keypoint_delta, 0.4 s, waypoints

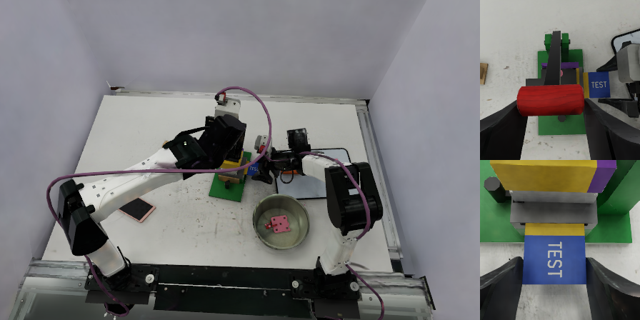R 65 873 518, -86 47 20, 21 -3 98, 55. L -32 678 497, 17 52 84, 97 4 -23, 52. Camera 935, 1 84 54, 100 -1 0

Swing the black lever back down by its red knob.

R500500500509499539492502460 L491546473453520494533524474
